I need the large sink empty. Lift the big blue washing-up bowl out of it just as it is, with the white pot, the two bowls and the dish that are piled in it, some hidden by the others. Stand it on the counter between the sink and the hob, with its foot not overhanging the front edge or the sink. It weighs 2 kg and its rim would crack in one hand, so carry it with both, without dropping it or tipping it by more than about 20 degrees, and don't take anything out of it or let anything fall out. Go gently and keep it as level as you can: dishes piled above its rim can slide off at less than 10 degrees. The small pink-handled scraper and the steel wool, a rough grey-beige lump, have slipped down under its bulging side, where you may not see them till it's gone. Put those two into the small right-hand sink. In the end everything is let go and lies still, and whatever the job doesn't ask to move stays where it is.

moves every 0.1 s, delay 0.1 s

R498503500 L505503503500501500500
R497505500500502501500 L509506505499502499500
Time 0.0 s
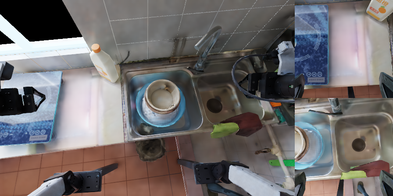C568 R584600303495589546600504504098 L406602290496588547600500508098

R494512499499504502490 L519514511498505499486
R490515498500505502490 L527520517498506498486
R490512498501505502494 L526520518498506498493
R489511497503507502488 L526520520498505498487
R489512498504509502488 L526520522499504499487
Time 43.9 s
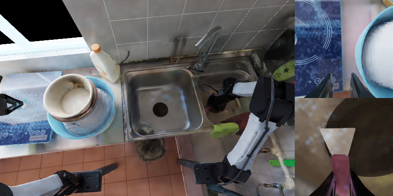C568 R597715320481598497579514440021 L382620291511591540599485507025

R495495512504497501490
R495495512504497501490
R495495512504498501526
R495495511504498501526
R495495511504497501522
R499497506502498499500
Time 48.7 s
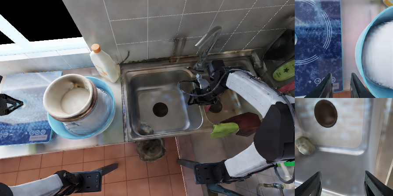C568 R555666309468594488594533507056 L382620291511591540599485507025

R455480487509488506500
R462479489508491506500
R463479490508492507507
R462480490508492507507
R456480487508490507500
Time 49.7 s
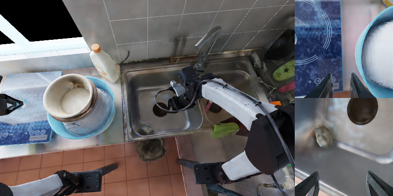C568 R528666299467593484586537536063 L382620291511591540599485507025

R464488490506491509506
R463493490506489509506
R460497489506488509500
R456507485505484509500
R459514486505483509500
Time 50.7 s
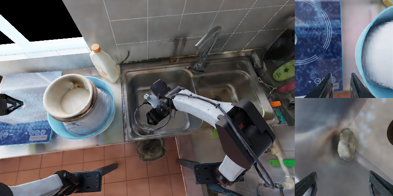C568 R505680291464591478566541563068 L382620291511591540599485507025

R483515496505485510500
R486511496505486509500
R488508496505488508500
R489505495504489508500
R489503495503490507500
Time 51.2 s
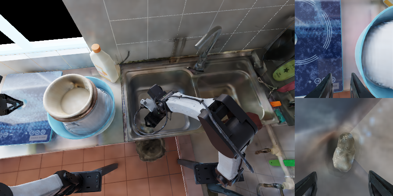C568 R503689291463590477556542571068 L382620291511591540599485507025

R491498495502492506500
R491497495502493506500
R491496496503493506500
R491498496502493506500
R492500495502493506500
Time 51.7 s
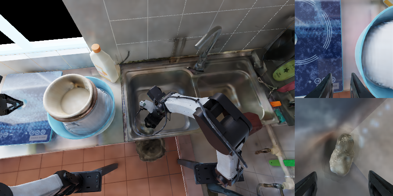C568 R502692291463590476552541574068 L382620291511591540599485507025

R492498495502494506500
R492494495502494506500
R492492495501495505500
R493492495501495505500
R493491495501496505500
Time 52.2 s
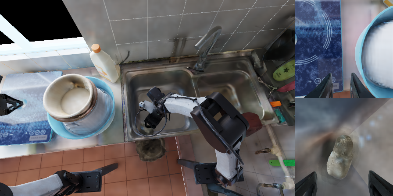C568 R502694291463590476550541576068 L382620291511591540599485507025

R493491495501496505500
R494491495501497504500
R495491498501498503500
R496491500501499503500
R497491503
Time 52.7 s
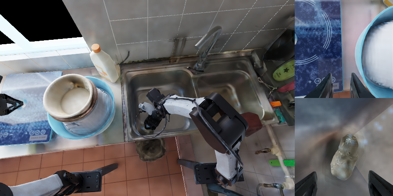C568 R501694289461588474547543577068 L382620291511591540599485507025

R498492504
R498493504
R499494503
R500497502
hold
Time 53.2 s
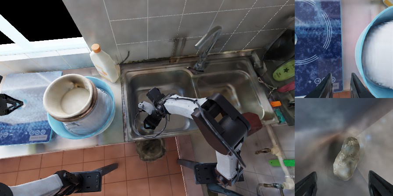C568 R500692289460588475545543578068 L382620291511591540599485507025

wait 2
R500505499498502498500
R498508498496504497500
R495519496493508496500
R492529495490511495500
R491537493491510495500
R490540494492508495500
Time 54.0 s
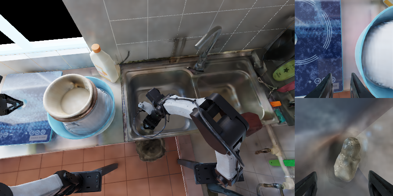C568 R500696288460588473551546573068 L382620291511591540599485507025

R490532497495506497500
R490527500497504499500
R490523501499503499500
R491522501
R492522500
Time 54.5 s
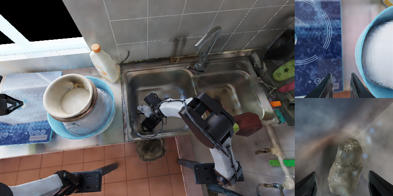C568 R498703286461588472554547570068 L382620291511591540599485507025

R494521500498502499500
R495521500498502498500
R495521500498502498500
R494520500498502498500
R495518499498502498500
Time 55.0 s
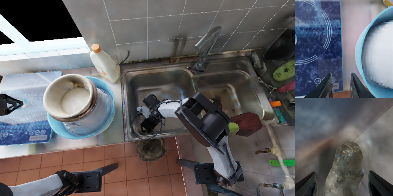C568 R497706286461587472554547570068 L382620291511591540599485507025

R496516499498502498500
R497514500498502498500
R498514500498502498500
R498514499498502498500
R498514499498502498500
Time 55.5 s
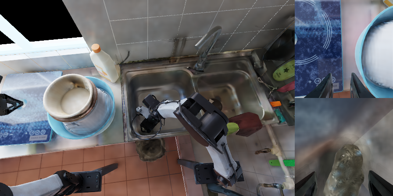C568 R496707286460587472555547569068 L382620291511591540599485507025

R499512498498501498500
R500507499
R499502501
hold
hold
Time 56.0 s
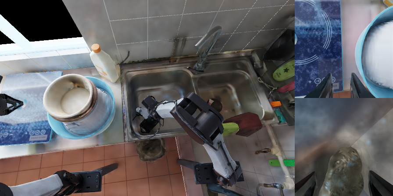C568 R496710286461587471556547568068 L382620291511591540599485507025

hold
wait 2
R501501500500500500494
R501501500500500500494
R501500500500500500488
R501500500500500500488
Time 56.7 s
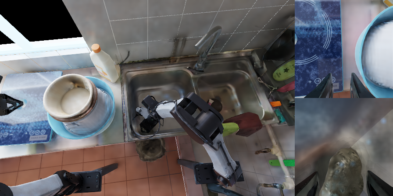C568 R496710286461587471556547568059 L382620291511591540599485507025

R501500500500500500488
R501500500500500500488
R501500499500500500488
R501500500500500500488
R501500499500500499488
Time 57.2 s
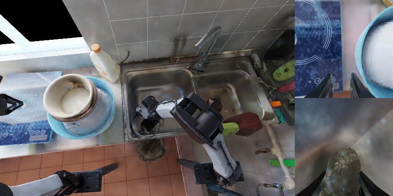C568 R496710286461587471556547568037 L382620291511591540599485507025

R501500499500500499488
R501500500500500500488
R501500500500500500488
R501500499500500500488
R501500499500500499494
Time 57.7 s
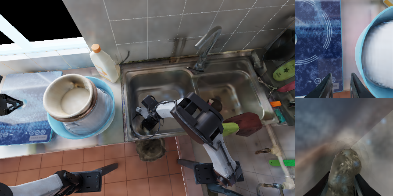C568 R496710286461587471556547568029 L382620291511591540599485507025

R501500499500500499494
R503494501500500499494
R504488503500500499504
R508470507500502499500
R512452510501503498500
R517431513502506497500
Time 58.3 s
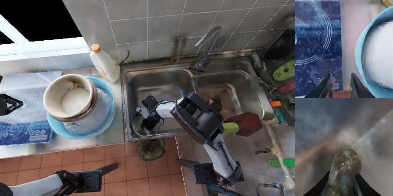C568 R496707286462588471557547568029 L382620291511591540599485507025

R521420516504509496500
R527419515504512494500
R533425511502515491500
R542433509501516489500
R548435510501517489500
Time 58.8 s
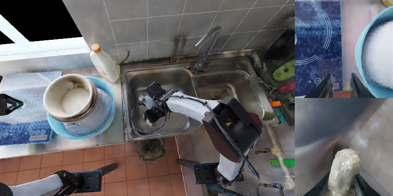C568 R502679293461590482566541563029 L382620291511591540599485507025

R555439514502516490500
R560441516503515492500
R558452515503512493500
R554463511503508494500
R549470509503505495500
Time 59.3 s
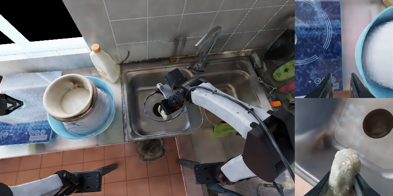C568 R522662300466594490581534549029 L382620291511591540599485507025

R535476505504501496500
R536478506504500497500
R539479507505500498500
R547480510505501498500
R537481507505500498500
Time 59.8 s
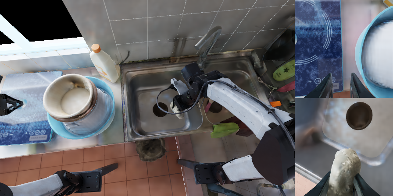C568 R537659304469595493584531544028 L382620291511591540599485507025

R536484504505498498500
R538485503504498498500
R546486505504499498500
R538486503504499498500
R536486503504498498500
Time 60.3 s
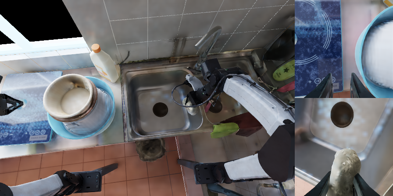C568 R552659308470595495587529540028 L382620291511591540599485507025

R537486503504497498500
R544485505504498498500
R537485505504499498500
R536487505503498498500
R537489504502497498500
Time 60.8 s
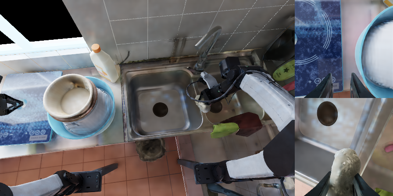C568 R565657310471596499587528540028 L382620291511591540599485507025

R544490506502498498500
R536494503
R535496502499498498500
R536496501499498498500
R544495505499499498504
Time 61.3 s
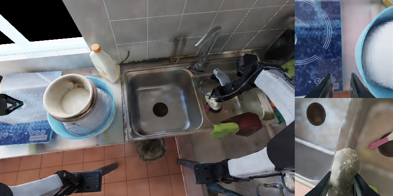C568 R579656314471596502588526539028 L382620291511591540599485507025

R536495501
R535497501499498498500
R535499500499498498500
R543500503
R535499500
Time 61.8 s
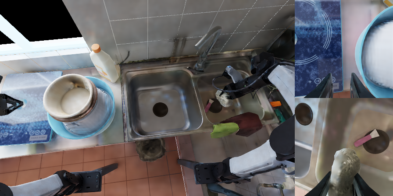C568 R594657318473596504590524537027 L382620291511591540599485507025

R532505500499499498500
R531510500
R537516504499499498500
R532512503
R527517504
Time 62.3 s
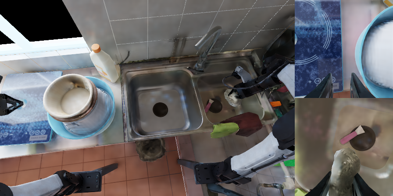C568 R607663319473596503591524534027 L382620291511591540599485507025

R523522508501498498500
R526531511502499497500
R523525509502500497500
R519526508503499497500
R514530508503499497500
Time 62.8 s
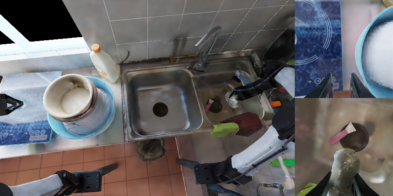C568 R612673322474596503591524534027 L382620291511591540599485507025

R512540507502499498500
R509535502
R506537499
R506536500
R505539501
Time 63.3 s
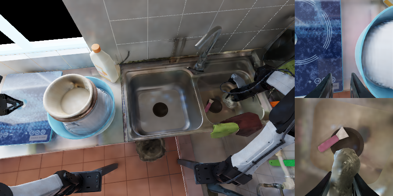C568 R614686325475597505591522535027 L382620291511591540599485507025

R504536499
R504531499
R504524499
R503521499
R502519497
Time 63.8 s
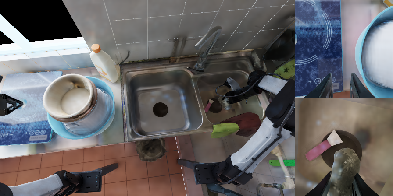C568 R614697326475597505591522535027 L382620291511591540599485507025

R501517496
R500516495
R500512494
R500512494
R500512493
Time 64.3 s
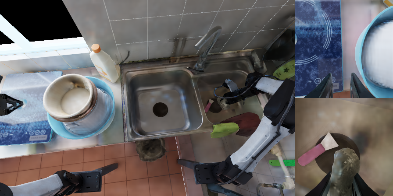C568 R615701327476597506591521535027 L382620291511591540599485507025

R499514493
R499512492
R499510492
R499507492
R499506493497499500540
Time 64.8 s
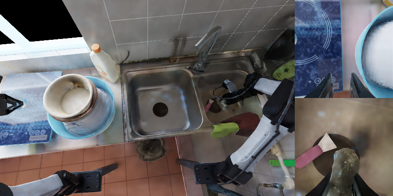C568 R615703327476597506591521535026 L382620291511591540599485507025

R499506492497499500540
R499506492497499500527
R499505493498499500506
R499504494
R500502496
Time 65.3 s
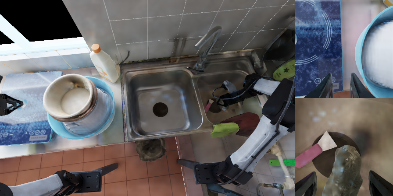C568 R614705325475597504591522535070 L382620291511591540599485507025

hold
hold
hold
hold
hold
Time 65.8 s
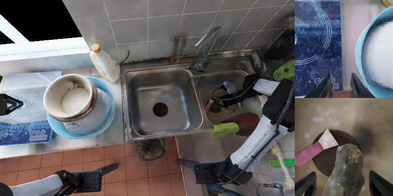C568 R614705325476597504591521536070 L382620291511591540599485507025

hold
R501493500
R501486500
R501467500
R501448500
R501426501
R503408505
R504423507503501498500
R501425499504504497500
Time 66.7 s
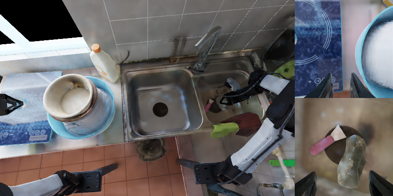C568 R615688325476597504591521536070 L382620291511591540599485507025

R496426488503508496500
R493424478504513494500
R492425473506517492500
R493442475506517493500
R495460480505515494500
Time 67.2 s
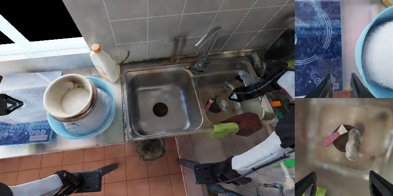C568 R613665319484598513595512528070 L382620291511591540599485507025

R498476489502511497500
R500484496502508498500
R501485501503505498500
R501485501503504498500
R501485502503504498500
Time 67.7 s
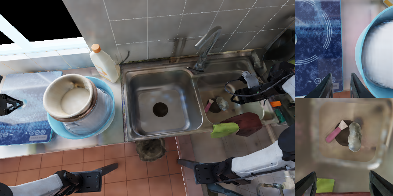C568 R612663316486598513597511522070 L382620291511591540599485507025

R501485502503504498500
R501485502503503498500
R500488501503502498500
R499493501
hold
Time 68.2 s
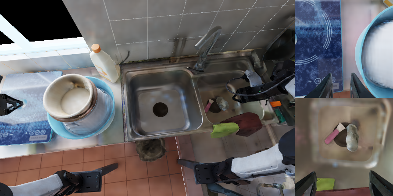C568 R613659316489598517598508518070 L382620291511591540599485507025

R499502499
R499502499
R499502499
R499503499
R499502499
R500502499
hold
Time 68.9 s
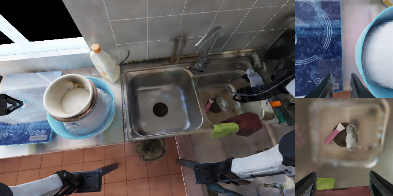C568 R613659316489598517598508518070 L382620291511591540599485507025

hold
hold
hold
hold
hold
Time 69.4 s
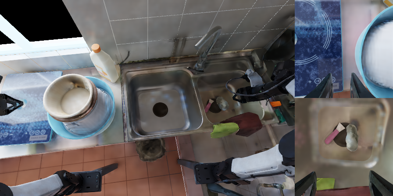C568 R613659316489598517598508518070 L382620291511591540599485507025

hold
hold
hold
hold
hold
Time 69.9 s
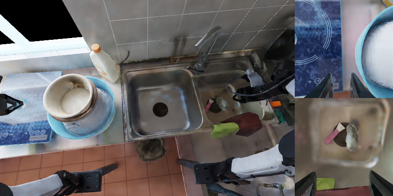C568 R613659316489598517598508518070 L382620291511591540599485507025

done
